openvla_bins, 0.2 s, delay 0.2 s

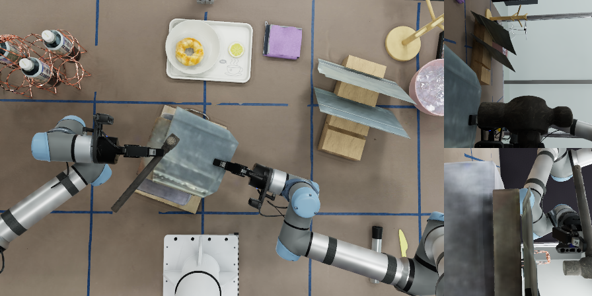R -15 46 1123, -95 -32 -1, 2 -5 -100, 5. L -173 13 987, 99 5 11, 12 -3 -99, 22. Camera 1300, 2 -4 -100

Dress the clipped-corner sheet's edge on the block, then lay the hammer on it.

128 128 128 128 128 128 1 127 127 128 128 128 128 0
